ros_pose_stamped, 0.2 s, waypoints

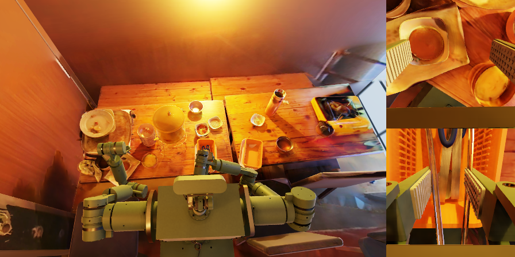R 366 -79 77, 24 -13 -96, 2 -99 14, 35. L 387 443 142, 27 2 -96, 63 -76 16, 85. Camera -119 22 1366, 49 -1 -87, -4 -100 -1
right_pose: {position: {x: 0.3663, y: -0.0789, z: 0.0774}, orientation: {x: 0.990, y: 0.017, z: 0.121, w: 0.067}}
right_gripper: {position: 0.0354}
left_pose: {position: {x: 0.3872, y: 0.4429, z: 0.1420}, orientation: {x: 0.928, y: 0.346, z: 0.130, w: 0.038}}
left_gripper: {position: 0.0852}

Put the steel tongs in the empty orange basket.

right_pose: {position: {x: 0.3663, y: -0.0786, z: 0.0977}, orientation: {x: 0.986, y: 0.018, z: 0.152, w: 0.063}}
right_gripper: {position: 0.0295}
